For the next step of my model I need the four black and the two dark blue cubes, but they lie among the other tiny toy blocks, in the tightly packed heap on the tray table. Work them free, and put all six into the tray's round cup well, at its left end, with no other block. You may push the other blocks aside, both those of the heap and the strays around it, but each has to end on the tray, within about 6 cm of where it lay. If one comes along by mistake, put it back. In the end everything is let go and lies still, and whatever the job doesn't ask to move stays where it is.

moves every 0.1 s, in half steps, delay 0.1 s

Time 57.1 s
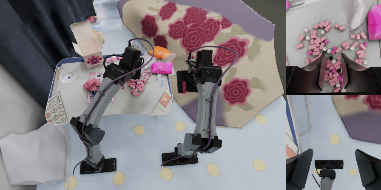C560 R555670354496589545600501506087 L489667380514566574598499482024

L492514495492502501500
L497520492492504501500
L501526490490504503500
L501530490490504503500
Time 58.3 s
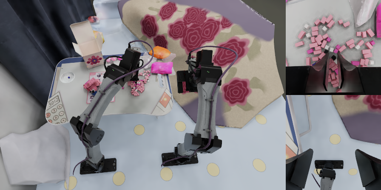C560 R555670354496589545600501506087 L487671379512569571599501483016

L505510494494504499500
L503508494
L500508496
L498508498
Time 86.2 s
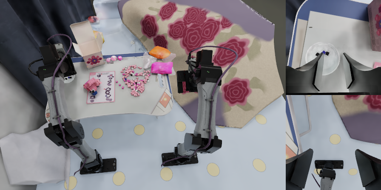C560 R555670354496589545600501506087 L404666385483565574597498524040

L651384482532562503500
L643412481524562503500
L643430481520564500500
L645438477518564500500
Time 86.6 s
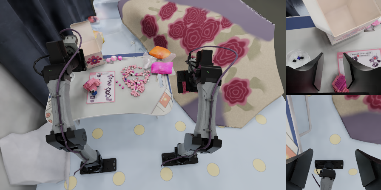C560 R555670354496589545600501506087 L425654386507555583600496494040

L647448475516564500500
L648454473516564500500
L647466475512566499500
L647478479510566499500
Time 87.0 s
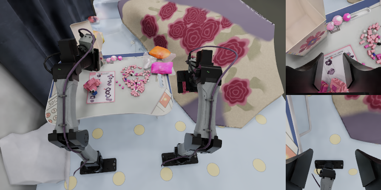C560 R555670354496589545600501506087 L446651385533551579593496464040

L648498486506564501500
L650522488502564504500
L638540491497558508500
L622544491499552510500
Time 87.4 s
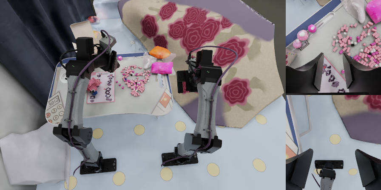C560 R555670354496589545600501506087 L469654385556551565577496436040

L592542488497538510500
L572542486497530512500
L548532487497520510500
L534530487497514510500
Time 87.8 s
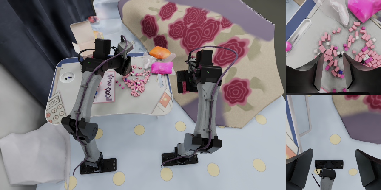C560 R555670354496589545600501506087 L483663385565556552564498423040

L519518488497510508500
L511512487497506506500
L507510487496504504500
L507508487496504504500
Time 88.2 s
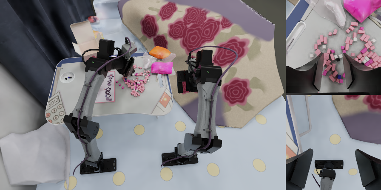C560 R555670354496589545600501506087 L485665385565557550561499421040

L507508487496504504500
L507508487496504504500
L507508487496502504500
L505506488
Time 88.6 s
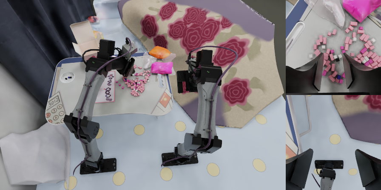C560 R555670354496589545600501506087 L486666385566557549560500420040

L501504494
L496502498
L496500500
L496498502
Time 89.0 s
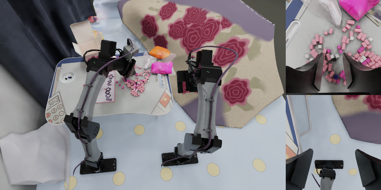C560 R555670354496589545600501506087 L486667383565559548560499420040

L498498502
L498496502
L500496502
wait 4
L506498499500500500469
